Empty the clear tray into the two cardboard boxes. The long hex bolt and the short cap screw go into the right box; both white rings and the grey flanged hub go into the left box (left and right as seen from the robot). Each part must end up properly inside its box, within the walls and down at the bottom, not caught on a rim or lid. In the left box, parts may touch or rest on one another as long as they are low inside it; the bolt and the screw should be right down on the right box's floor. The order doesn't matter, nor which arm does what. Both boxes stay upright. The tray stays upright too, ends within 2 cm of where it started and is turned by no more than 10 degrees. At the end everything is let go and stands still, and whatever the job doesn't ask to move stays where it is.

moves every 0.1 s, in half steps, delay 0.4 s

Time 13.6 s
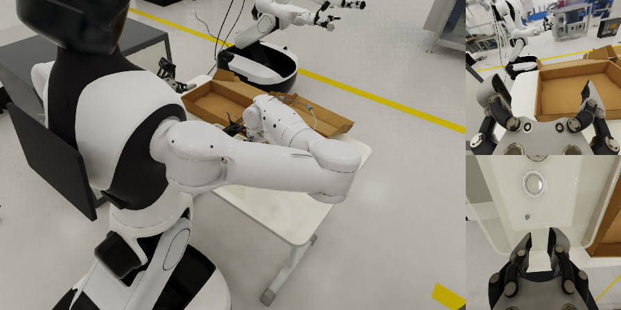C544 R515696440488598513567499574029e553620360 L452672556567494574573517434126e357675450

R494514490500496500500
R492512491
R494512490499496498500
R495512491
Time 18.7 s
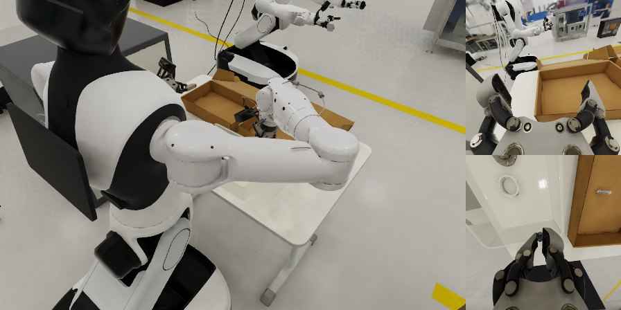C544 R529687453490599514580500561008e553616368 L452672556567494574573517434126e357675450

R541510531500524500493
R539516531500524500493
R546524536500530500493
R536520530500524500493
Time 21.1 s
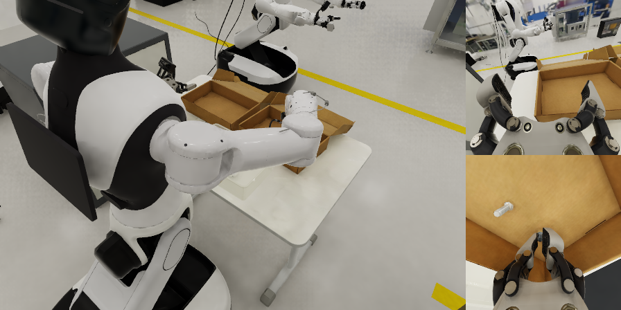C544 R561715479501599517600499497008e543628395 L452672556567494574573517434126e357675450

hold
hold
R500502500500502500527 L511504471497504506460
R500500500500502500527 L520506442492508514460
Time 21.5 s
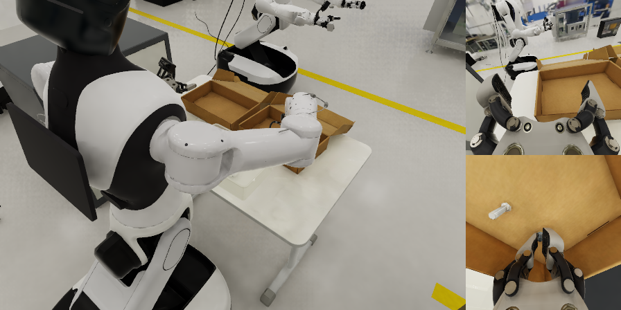C544 R561716479501599516600499497008e542629395 L452672556567494574573517434126e357675450

R500498500500500500521 L523506436493510516460
R500484500500500500505 L523504436494512517460
R501468497 L524508430490514519472
R504460500 L524506430490514519485
R508446493504502500500 L524508430490516522500
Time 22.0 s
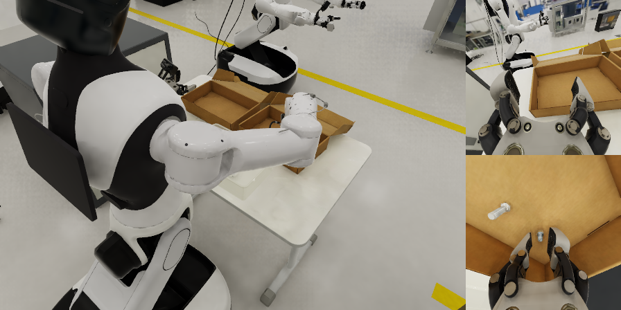C544 R561716479502599516600499496032e543628395 L455673548571502571569520430084e354674448

R509434488507502500500 L526508429488516523500
R511438487507502500500 L521504441489514518500
R514442480515504498500 L521506444492514518500
R518440471524508498500 L521508441490514522500
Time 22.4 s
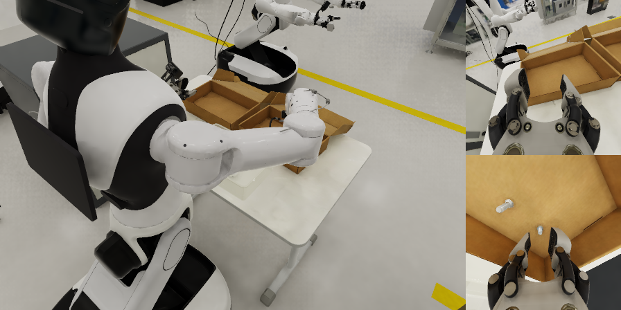C544 R561711478502599516600499496033e544626393 L459675537575516564560524424057e350672447

R520446470521508497500 L522502446490514519500
R517448469521506497500 L523500445492516518500
R521444465527506498500e510498406 L525506439490516522500
R523454468522508499500e505502421 L522502450491512517500
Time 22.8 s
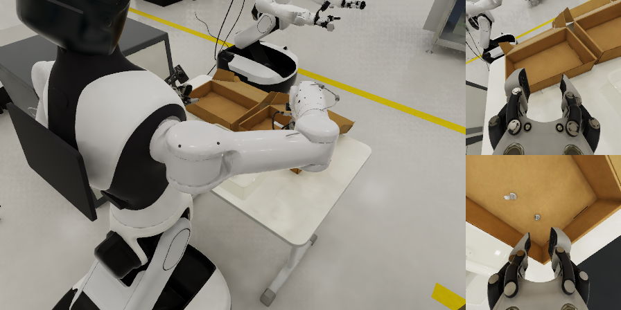C544 R564699474503597525600499493033e549622383 L463678525576534555549526417057e349671449

R518456471520506498500 L521500456491512517500
R515446470520506498500 L521508449489514520500
R520446467520508498500 L522502450491514517500
R509468483511502498500 L523506445490516519500
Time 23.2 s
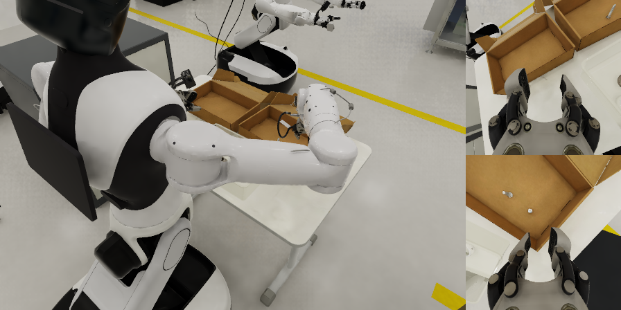C544 R569687467507591542599499486033e552619363 L468680512575550543535526410056e352671455

R501490495 L526512437489518525500
L524504454491514517500
L522508455491514517500
L522516443488516523500e550494547
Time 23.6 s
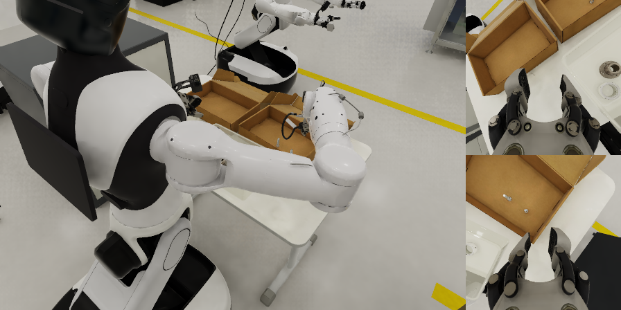C544 R572679462509585551599499483033e552618353 L471683503570563533524523406056e357672459

L523510452491512517500e539486551
L522512457494512517500
L522524443491514524500
L523518445490514519500e540458576
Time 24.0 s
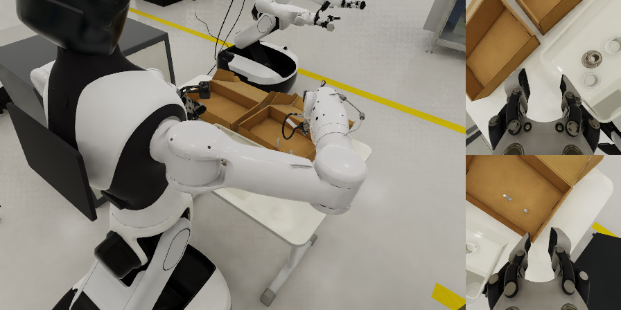C544 R572679462509585551599499483033e552618352 L475686492562575521511518402056e366673465

L520522454494514517500
L521530453493514520500
L522532450492512518500e552458553
L518520471498508513500
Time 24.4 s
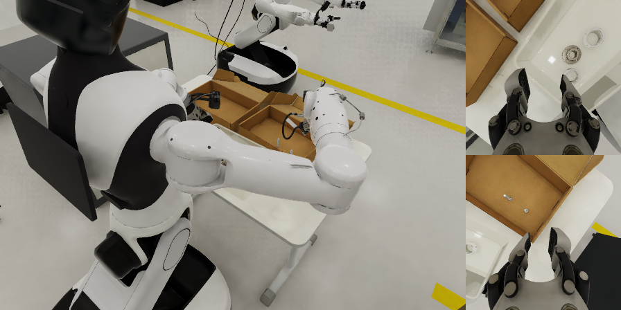C544 R571679462509585552599499484033e552618352 L480690479551585508499510400056e376669476

L512522481499506510500
L511526482497504506500e520482518
L508526486497504506500e514474524
L504520495500502504500
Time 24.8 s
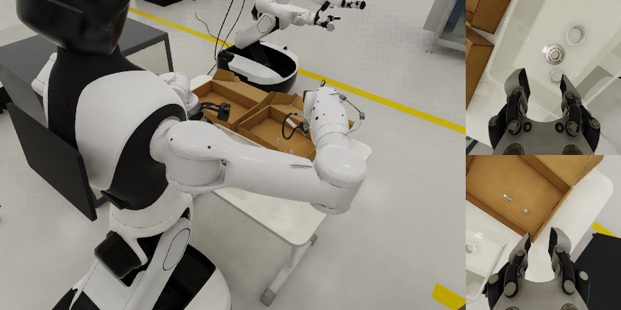C544 R571679462509585552599499484033e552618352 L483695471542591500491505401056e383662486

L506516494499502503500
L505514493e511478519
L505514493499502503500e512470525
L503512498500502504500
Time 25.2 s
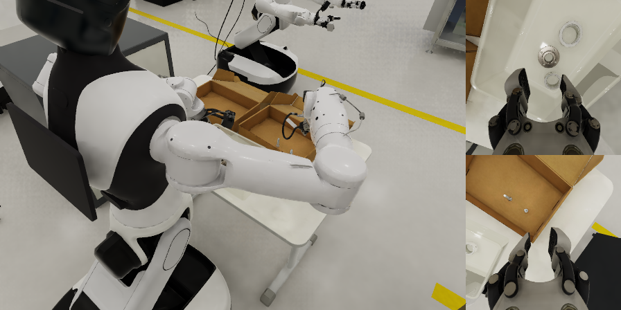C544 R572679462509585552599499483033e552618352 L485700468538593497488502401056e387659490

L504512495
L504508495499502503500e512478516
L502504499e508476518
L500500507
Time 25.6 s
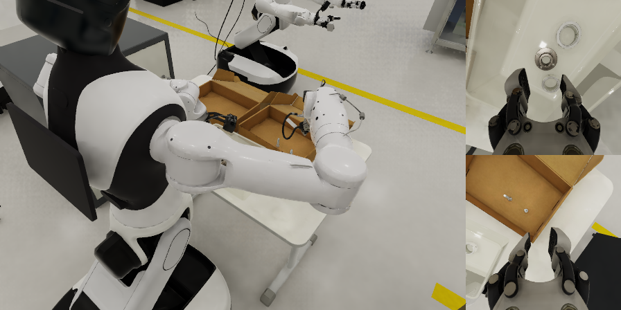C544 R572679462509585552599499483033e552618352 L486703466536593496486501401056e389655492

hold
hold
hold
hold
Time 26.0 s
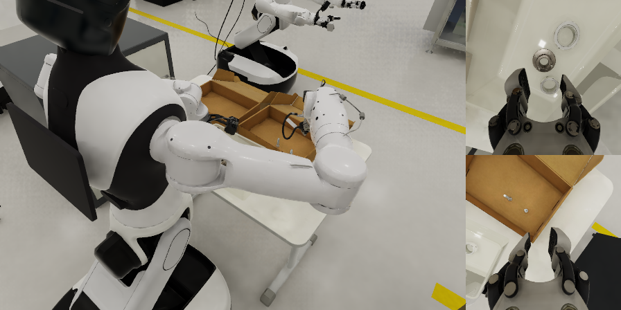C544 R572679462509585552599499483033e552618352 L487704465535594495485500401056e391653494

L508520498
L512538497
L511544496
L507536496e509494504
L507528496e511488507
L505520501
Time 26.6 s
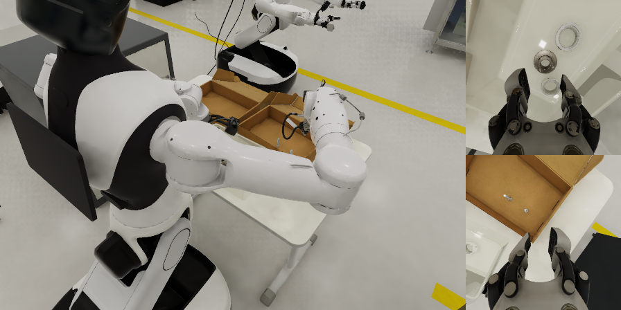C544 R572679462509585552599499483033e552618352 L488706466535593496486501401056e391653494

L504516500
L506514499
L505516497
L503518498e507492505
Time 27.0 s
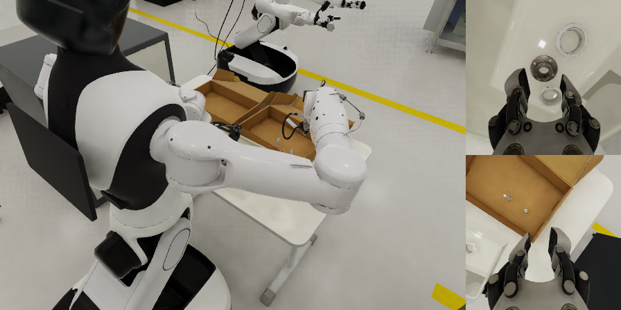C544 R572679462509585552599499483033e552618352 L489713465535594495486500401056e393653494

L503516498e507490505
L503508501
L502502499
hold
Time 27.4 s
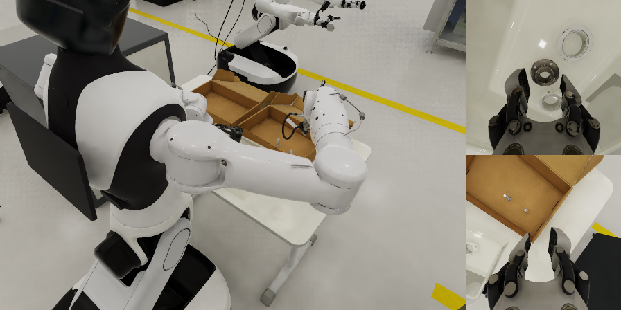C544 R572679462509585552599499483033e552618352 L491716465535594495486500401056e394653493

hold
hold
L500500500500500500460
L500500500500500500460
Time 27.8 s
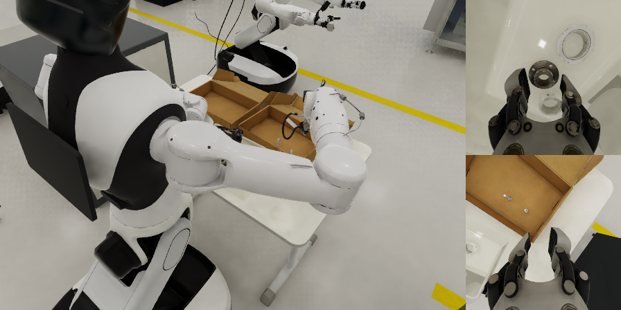C544 R572679462509585552599499483033e552618352 L491717465535594495486500401056e395653494

L501500502500500500460
L500500500500500500467
L500500500500500500467
L500500500500500500467
L501476502
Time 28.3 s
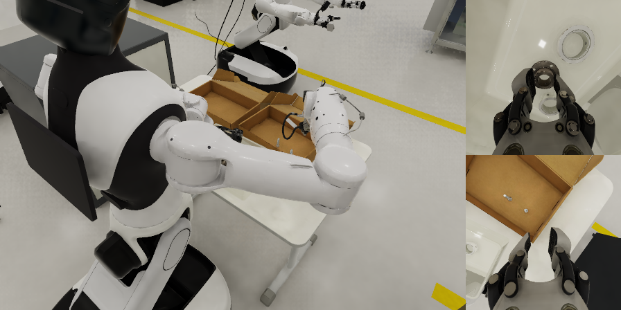C544 R572679462509585552599499483033e552618352 L491717465535594495486500401034e395652494

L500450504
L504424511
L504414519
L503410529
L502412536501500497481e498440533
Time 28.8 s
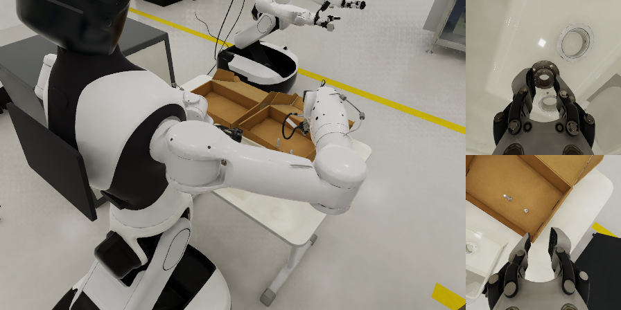C544 R572679462509585552599499483033e552618352 L490713465534594495486500401034e395651495

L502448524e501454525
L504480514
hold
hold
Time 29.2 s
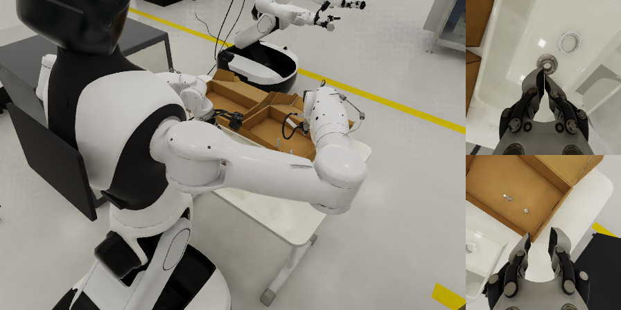C544 R572679462509585552599499483033e552618352 L490697469534594494486499401000e395645499

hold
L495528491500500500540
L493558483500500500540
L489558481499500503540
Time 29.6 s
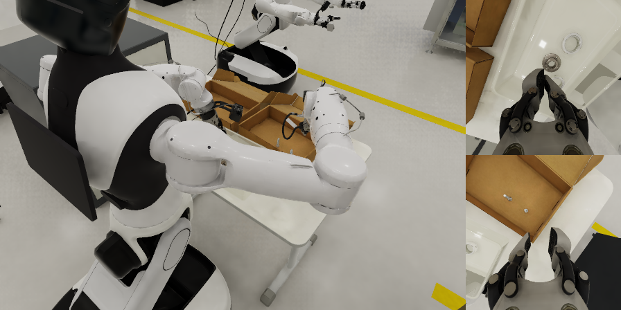C544 R572679462509585552599499483033e552618352 L491694471535594495486500401000e395641501

L492554486499500503528e501506497
L498550489500500500515e503504498
L495548491501500502506
L499538491
L498526492
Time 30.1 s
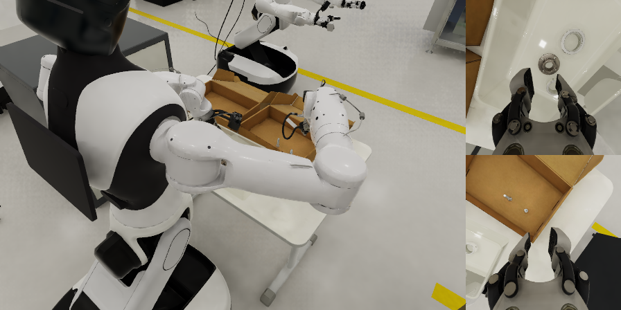C544 R572679462509585552599499483033e552618352 L490704468536593495486501401049e395644500

L500520496
L502520496
L502520496
L501518497
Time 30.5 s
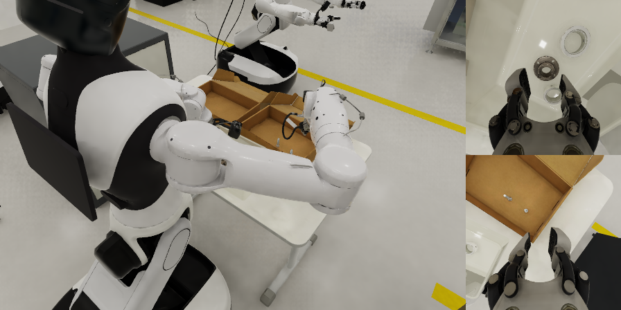C544 R572679462509585552599499483033e552618352 L490711467535594496485501401055e395645499

L501518497
L502518496
L502516496
L501510497
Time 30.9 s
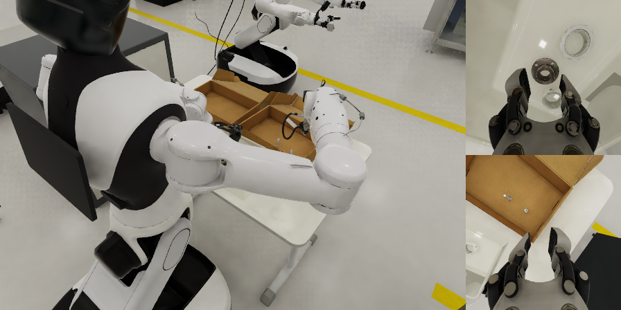C544 R572679462509585552599499483033e552618352 L490714466535594496486501401055e396647498

L499506498
hold
hold
hold
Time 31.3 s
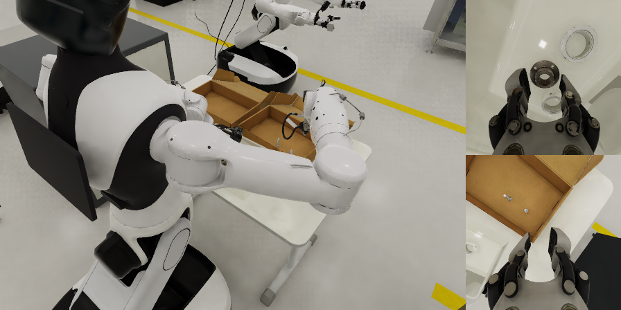C544 R572679462509585552599499483033e552618352 L491716466535594496486501401055e396647497

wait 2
L500500500500500500460
L500500500500500500460
L500500500500500500460
L500500500500500500467
L500500500500500500467
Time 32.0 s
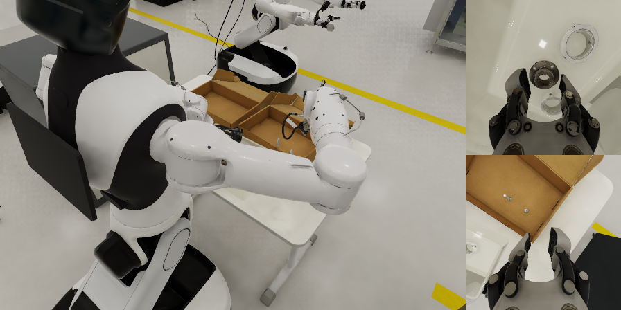C544 R572679462509585552599499483033e552618352 L491717466535594496486501401044e396648497

L500500500500500500467
hold
hold
L498476501
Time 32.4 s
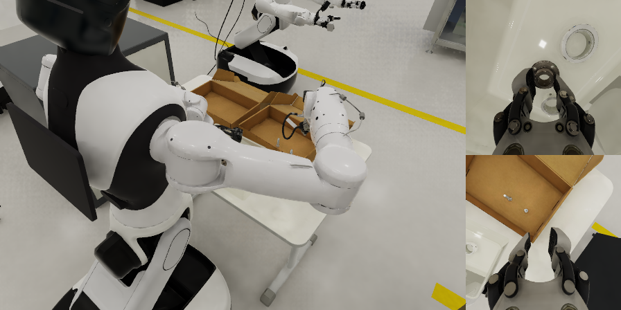C544 R572679462509585552599499483033e552618352 L491717466535594496486501401034e396647497

L499452503
L504422511
L507410519
L506408531
L504410539
L504442528
L506474510e501478509
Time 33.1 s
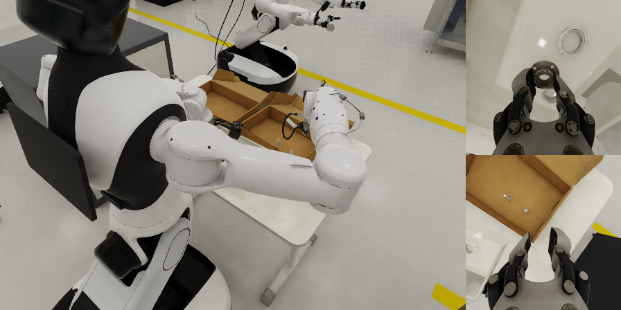C544 R572679462509585552599499483033e552618352 L490708467534594495485500401034e396644499

L502496499e501486506
L501496502
L499496503
L501496502
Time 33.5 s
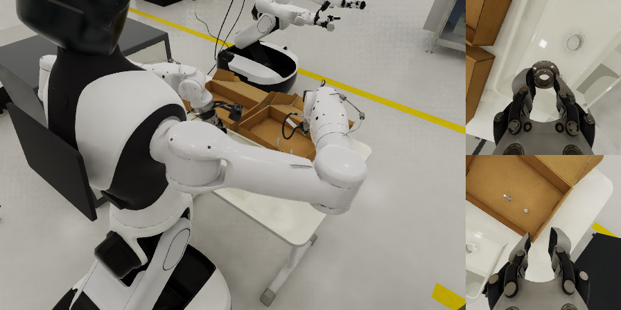C544 R572679462509585552599499483033e552618352 L490695472534594495486500401034e395638502

L502494499
L502494499
L502496499
L500496500
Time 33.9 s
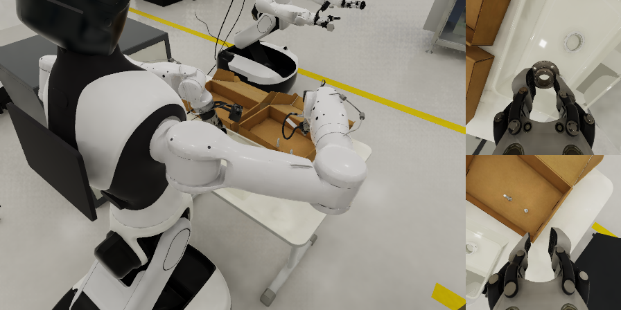C544 R572679462509585552599499483033e552618352 L490695472534594496486501401034e395637503

L500496500
L502496499
L503496501
L504482528500496500490
L508468553500492500490
L513462566501490497490
L511470567501488497490
L512480572500486500490e495464512
L510482577500484500490e498462513
L508484558502490499490
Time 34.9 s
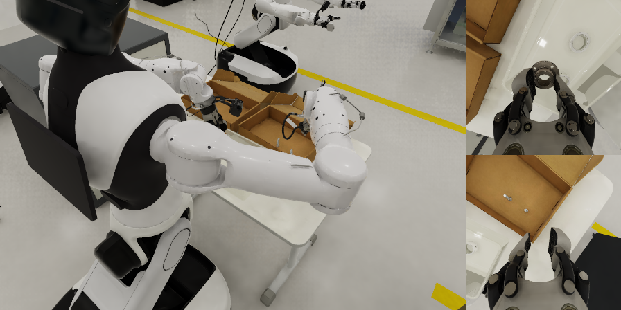C544 R572679462509585552599499483033e552618352 L491691479535594497489500401034e394634504

L507492556502488499490
L512496565502486499490
L513496578502482499490
L511494554499488498490
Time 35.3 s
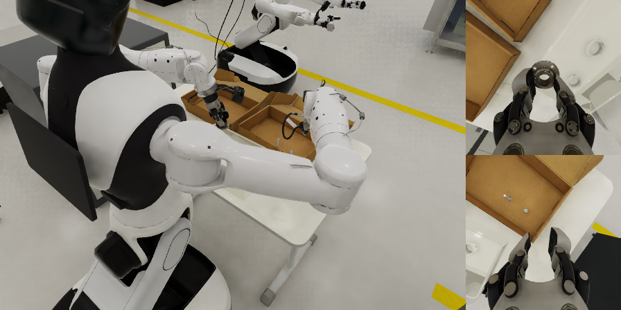C544 R572679462509585552599499483033e552618352 L493688493535594500498500400034e394630505

L510500552499488498490e505484504
L511506563501484497490e511484503
L510510577503480501490
L507506552500486500490
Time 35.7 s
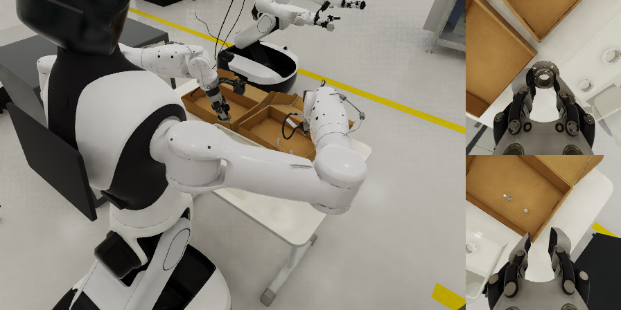C544 R572679462509585552599499483033e552618352 L494688504534594503507501400034e394629506

L509514548500488500490
L510526557499486498490
L508536565500484500490
L503526545500488500490
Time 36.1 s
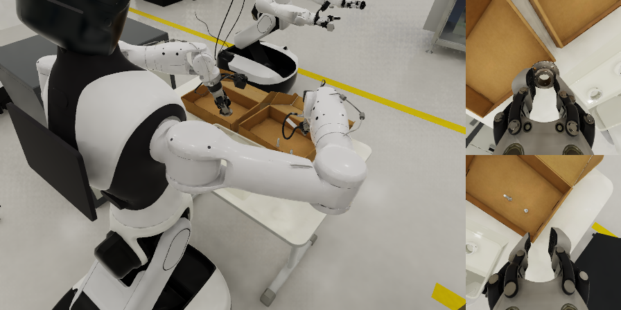C544 R572679462509585552599499483033e552618352 L496691515534594507517501402034e396627506

L505532536500490500490
L506548538500488500490
L503556540500486500490
L502538527500492500490
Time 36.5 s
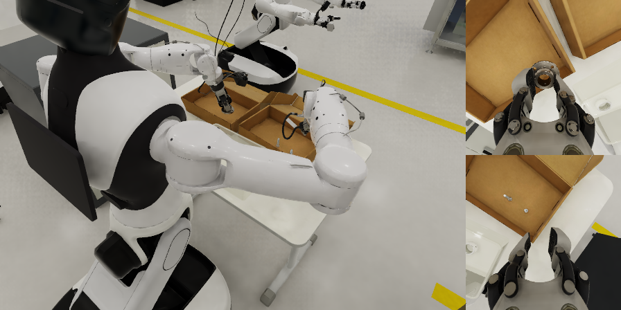C544 R572679462509585552599499483033e552618352 L497696526534594510526500404034e399629505

L503532517500496500490
L504532511
L501534509500496500490
L500526507
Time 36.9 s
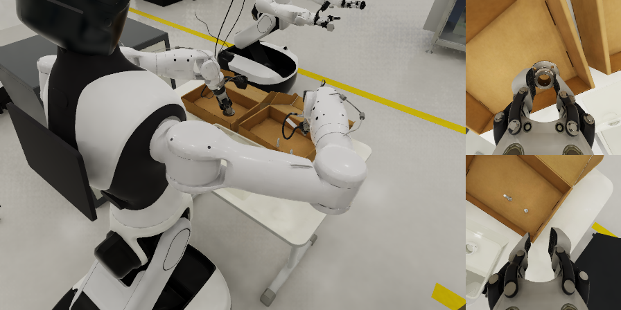C544 R572679462509585552599499483033e552618352 L498706534533594512534500406034e403632503

L500518504
L500514504
L502512503
L501512502
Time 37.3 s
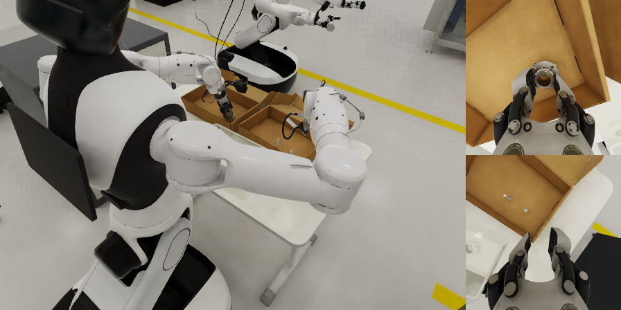C544 R572679462509585552599499483033e552618352 L498712536533594513536500407034e405635501

L501514502
L501514502
L501510502
hold
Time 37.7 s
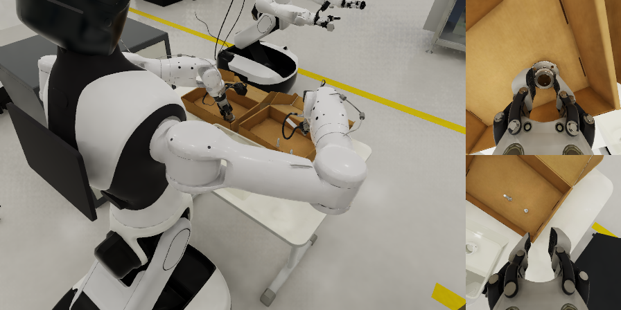C544 R572679462509585552599499483033e552618352 L498715536533594513536500407034e406636500

hold
hold
hold
L500498500500500500532
